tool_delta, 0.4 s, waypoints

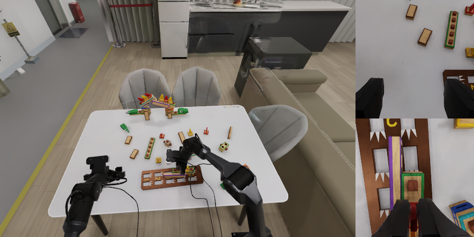R 5 820 419, -27 96 0, -3 0 100, 5. L -294 674 323, -7 73 68, 100 1 8, 60. Camera 907, 0 72 69, 100 0 0

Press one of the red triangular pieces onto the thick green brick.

R497498508502499501495 L500500500
